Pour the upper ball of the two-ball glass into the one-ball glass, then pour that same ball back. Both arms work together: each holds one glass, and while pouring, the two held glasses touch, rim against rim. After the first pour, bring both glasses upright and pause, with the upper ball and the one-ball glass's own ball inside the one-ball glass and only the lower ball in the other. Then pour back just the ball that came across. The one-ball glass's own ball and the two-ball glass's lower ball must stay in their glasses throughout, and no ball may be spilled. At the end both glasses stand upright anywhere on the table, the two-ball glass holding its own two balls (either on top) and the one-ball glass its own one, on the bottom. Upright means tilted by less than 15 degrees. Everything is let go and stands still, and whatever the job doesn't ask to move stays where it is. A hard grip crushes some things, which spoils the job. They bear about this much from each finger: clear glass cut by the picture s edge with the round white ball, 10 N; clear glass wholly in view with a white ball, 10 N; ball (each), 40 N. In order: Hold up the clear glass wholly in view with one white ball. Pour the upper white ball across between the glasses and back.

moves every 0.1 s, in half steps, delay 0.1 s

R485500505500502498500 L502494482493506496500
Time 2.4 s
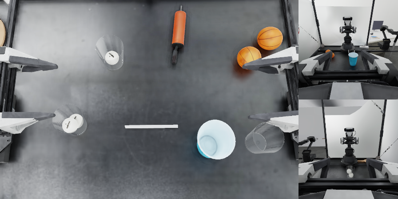C574 R541619289400494498502499400081 L460620290600494502502499400080

R469500510501504494500 L505488464483512491500
R454500515502504492500 L506486450476516487500
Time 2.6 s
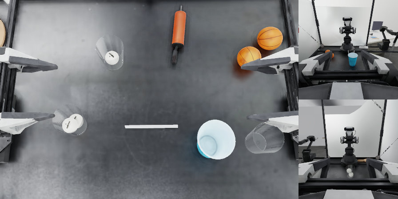C574 R540620289400496498502499400081 L460619289600493501501497400080

R445494522504506493500 L506488446472518486500
R429498531504508491500 L504496448467514490500
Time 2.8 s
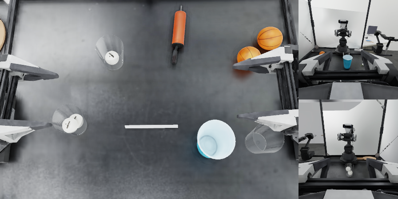C574 R536621291400500499501499400081 L460618284599488496495490401080

R418504533504508491500 L504500450465510493500
R408514541502508488500 L501518455463504501500
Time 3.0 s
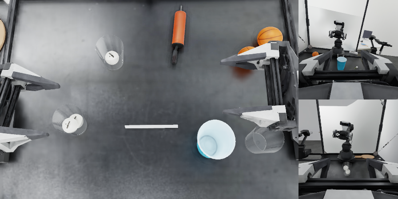C574 R529623293400504502499501400081 L460617280599484494491480402080

R403522546502508488500 L497534463464498507500
R402532552503508486500 L493554474473492515500
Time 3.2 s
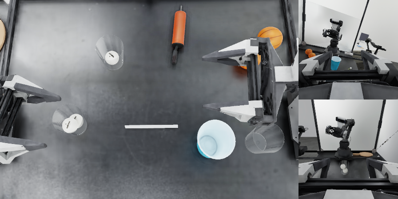C574 R521626296401509504496501400081 L460618276598484494489470405080

R404538554500508488500 L489568482479488522500
R410544556500508490500 L483582491490484529500
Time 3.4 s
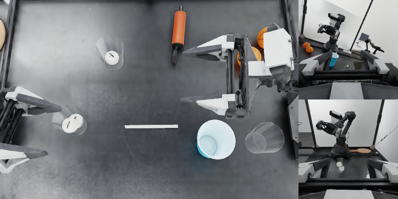C574 R513631301401515506494502400081 L460623273599488497493461408080

R416548555500506490500 L476588495500482533500
R424548552500504492500 L467588500508482534500
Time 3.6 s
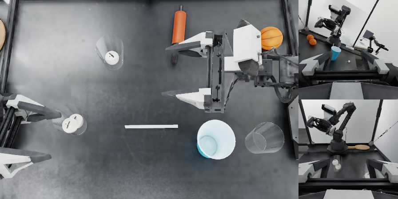C574 R505637305403521508492502400081 L458630273600497502501458409080

R433548550500504492500 L462586505512482533500
R442544548499504494500 L462578509518484532500
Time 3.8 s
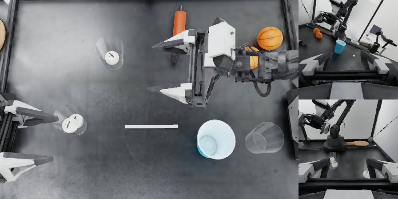C574 R499644310404526509491502400081 L455638273599507508510460409080

R449538543499504496500 L461570513521486529500
R458532539498504498500 L460560515524488525500
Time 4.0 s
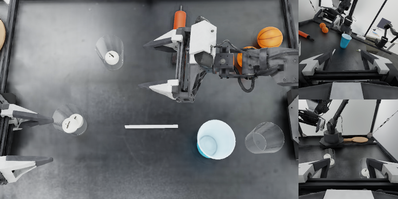C574 R494650314405530510490502401081 L452645274598516513518466408080

R462528535498504500500 L462552515524490523500
R467522532498502500500 L464544515522492521500
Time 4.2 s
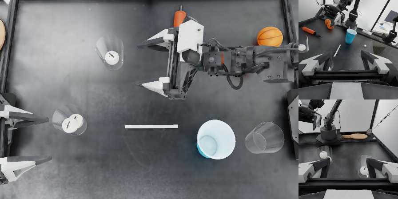C574 R491656317406533511489501401081 L449650275596523518524474406080

R470520531 L466538518523492519500
R474514528500502502500 L468530516521494516500
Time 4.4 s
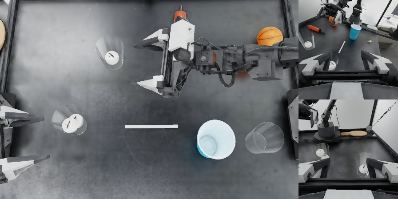C574 R488661319407535511488501401081 L446653276593528522528481406080

R477512524500502502500 L471528515522494514500
R479508522500502502500 L473524515520496512500
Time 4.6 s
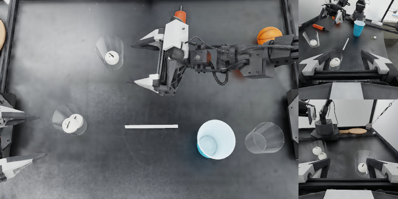C574 R487665321408536511488500401081 L443656278591531526531488406080

R481504523500502502500 L475520515520496512500
R486492518 L484512511513498507500
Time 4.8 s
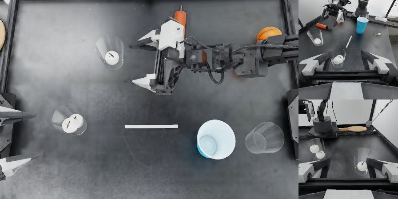C574 R486668323408538511488500401081 L441658279590534529533495406080

R489480512501502506500 L493506505507500504500
R492470509500502508500 L499502504
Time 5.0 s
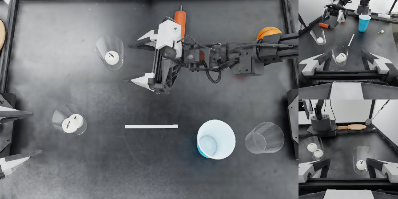C574 R485670324409539511487500401081 L439659280588535531534498406080

R491468506500502508500
R493468507503502507500
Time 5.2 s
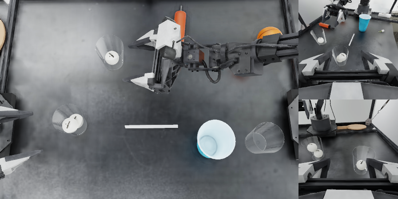C574 R485670324409539511487500401081 L439659280588535531534499406080

R493470505503500507500
R495472503503500507500
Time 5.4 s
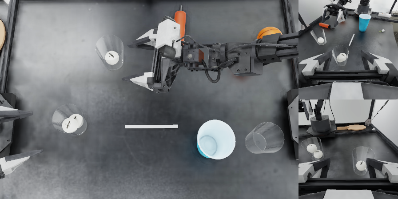C574 R484669324408538512487499401081 L439659280588535531533500406080

R495476503
R497482504
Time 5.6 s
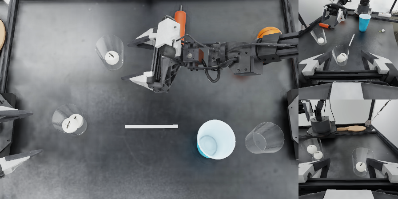C574 R484668324408537512487500401081 L439659280588535531533500406080

R500488502
R500494500
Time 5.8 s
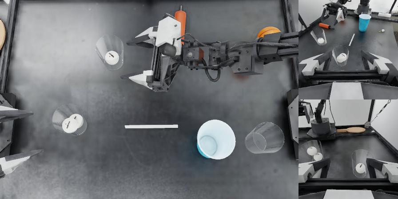C574 R484667325408536512487500401081 L439659280589535531533500406080

hold
hold
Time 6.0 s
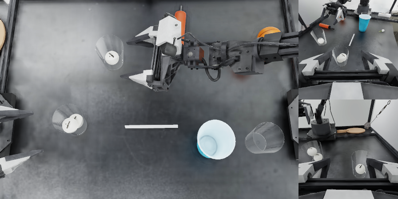C574 R484666325407536512487500401081 L439659280589535531533500406080

hold
R508514524499510496500 L501526515497494504500
R513524547497520493500 L504552529496488507500
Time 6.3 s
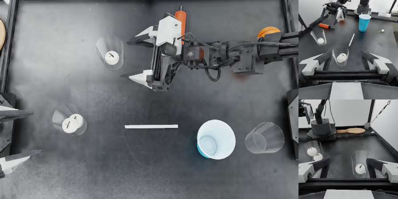C574 R484666325408536513486500401081 L439660280589535531533500406080

R512524541497516493500 L504546529498488508500
R506538530496516491500 L507552526498488508500
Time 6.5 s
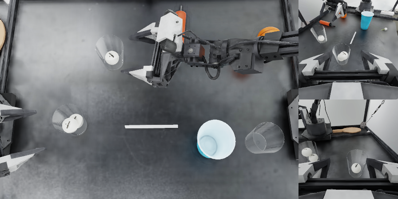C574 R485667329409537518481500402081 L440664282587537533536500407080

R498552518496516491500 L512564523497488506500
R495548513496514491500 L510558520499488506500
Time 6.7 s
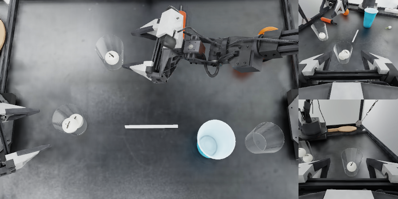C574 R486670333411539524474501403081 L441670284585539536540499408080

R487558504495512493500 L512562521501492506500
R481568502497510493500 L517568520499494506500
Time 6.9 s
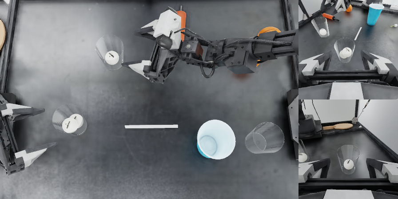C574 R485672335412540527471500404081 L442674285583541538542499409080

R484558497497506495500 L513552519501494504500
R475554501 L519546520
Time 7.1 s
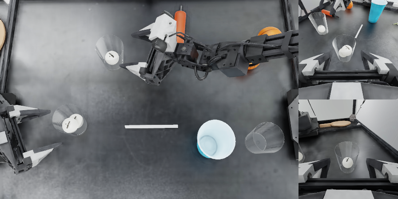C574 R484677335414541529468500405081 L443679286582542539543499410080

R463558503 L525546519
R469550500 L518536522
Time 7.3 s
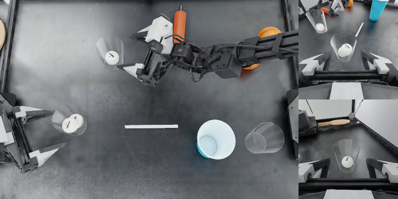C574 R482680336414541530467500406081 L445683287582542539543500410080

R469542502 L517526520
R467536502 L518520514
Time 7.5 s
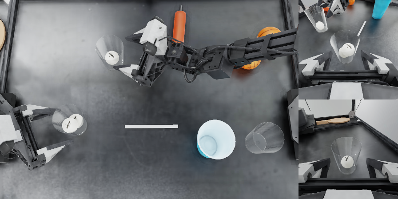C574 R479684337414541530467500406081 L447687289582542539543501410080

R467534502 L519518518
R478528500 L513510515
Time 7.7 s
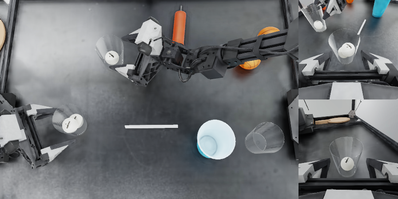C574 R475686338414541530467500406081 L449690290581543539543502410080

R480524498 L512506511
R480522498 L513504509
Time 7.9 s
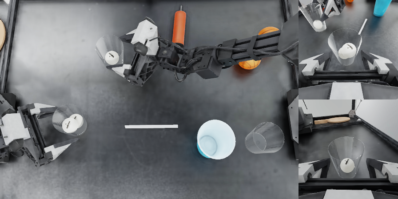C574 R474687339414541530467500406081 L450690290581543539542502409080

R482522497 L510502510496496497500
R484522497 L510500512497496495500
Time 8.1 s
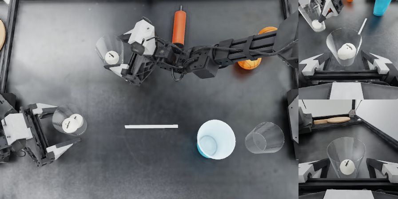C574 R472688340414541530467500406081 L451691291581544539542502409080

R484520497 L508500512497494495500
R484520497 L508500510499494496500
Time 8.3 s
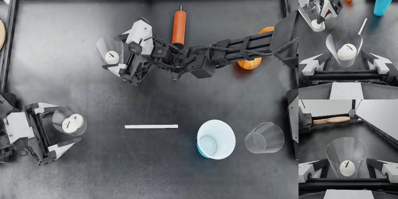C574 R470689340414541530467500406081 L452692291581543539542502409080

R487520495 L508500510499496496500
R493516495 L506498509
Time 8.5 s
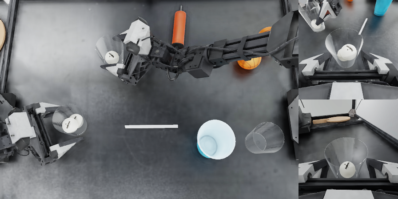C574 R470689340414541530467500406081 L452692291581543539542502409080

R497514493 L502496509498496498500
R500514492 L501494506496494497500
